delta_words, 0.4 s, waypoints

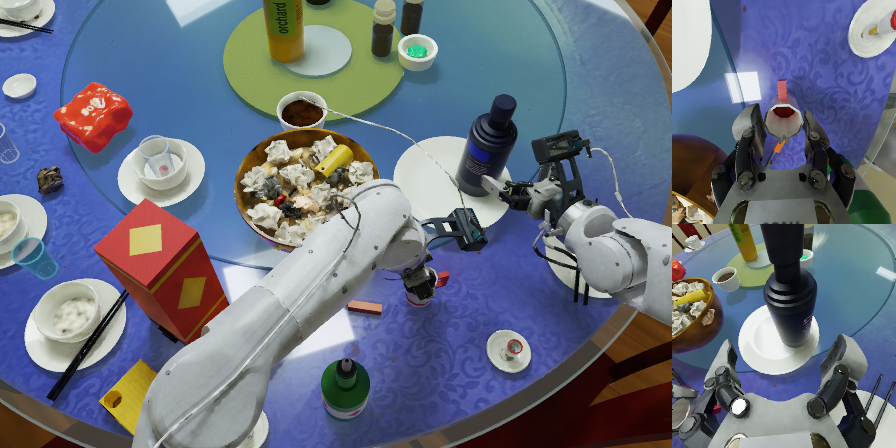R 297 728 549, -40 32 86, 91 15 38, 115. L 148 816 387, 36 93 11, 28 0 -96, 52. Camera 900, 0 85 52, 100 0 0

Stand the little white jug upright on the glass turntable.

R right 4 down 13 away 11 tipaway 5 tipright 3 open 1 L right 0 tipaway 0 close 40
